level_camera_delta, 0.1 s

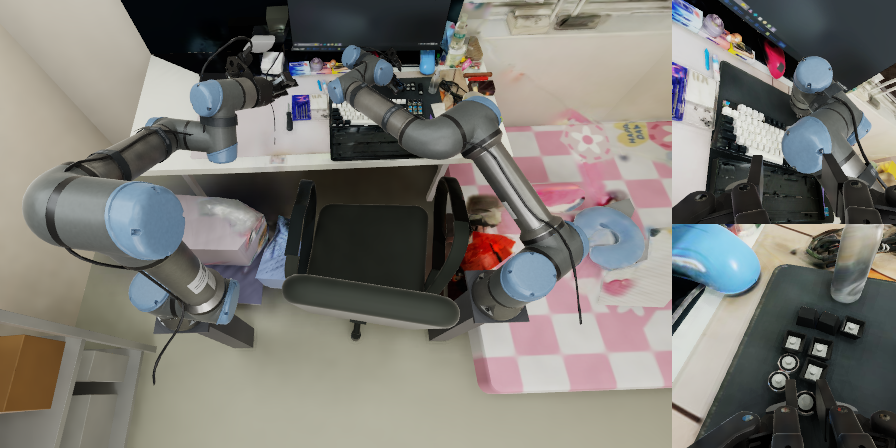R 252 1083 1113, 70 67 23, 32 0 -95, 15. L -147 778 803, 52 54 66, 71 -70 1, 42. Camera 1101, -1 91 42, 100 1 0

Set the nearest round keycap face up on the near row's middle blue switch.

R492438485501501515485 L514505507501499496499
